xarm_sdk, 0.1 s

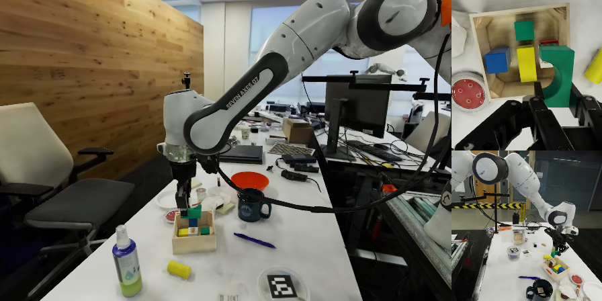R 713 64 136, 1 -1 -100, -29 96 -1, 31. Camera 451 578 523, 25 -91 -33, -96 -26 1
arm.set_servo_cartesian([712.8, 63.8, 136.0, -179.4, 0.2, -163.4])
arm.set_gripper_position(295)

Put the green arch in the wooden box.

arm.set_servo_cartesian([740.3, 40.9, 109.1, -179.9, -0.2, -156.7])
arm.set_gripper_position(0)
